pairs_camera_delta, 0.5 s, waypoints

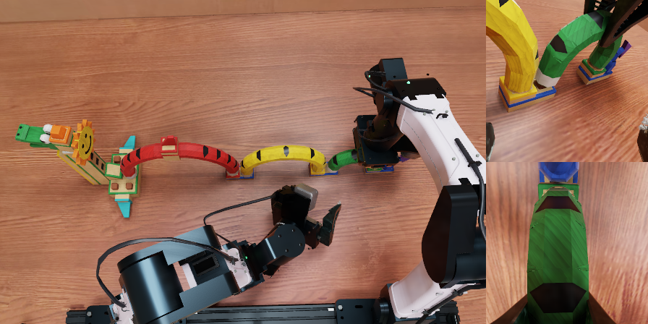R 250 -13 860, -6 36 93, 7 93 -35, 28. L 154 78 852, 63 -57 53, 77 37 -52, 91. Camera 908, -1 -34 -94

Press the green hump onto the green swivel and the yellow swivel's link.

R: position x=-4 y=-2 z=+3 rotation rx=+0.1 ry=-0.8 rz=+0.8 grip=-28 | L: grip=+1
